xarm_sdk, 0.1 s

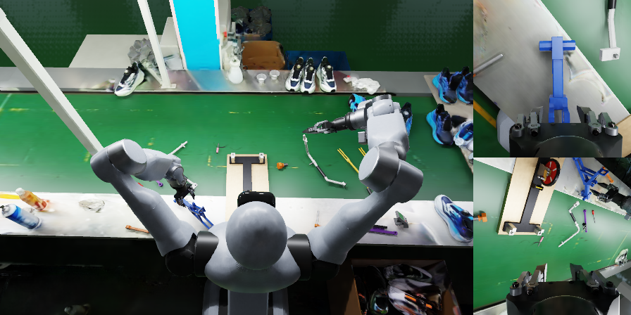R 495 -230 464, 24 71 -66, -38 69 61, 38. L 320 292 114, -11 -14 -98, 78 -63 0, 55. Camera -192 33 1330, 54 2 -84, 3 -100 -1
right.set_servo_cartesian([495.2, -230.3, 464.3, 137.1, 25.6, -173.3])
right.set_gripper_position(359)
left.set_servo_cartesian([319.5, 292.5, 114.0, 179.8, 10.2, 51.2])
left.set_gripper_position(524)

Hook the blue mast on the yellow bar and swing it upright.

right.set_servo_cartesian([495.1, -230.1, 464.1, 137.1, 25.7, -173.4])
left.set_servo_cartesian([312.6, 287.8, 85.5, 180.1, 10.7, 51.1])
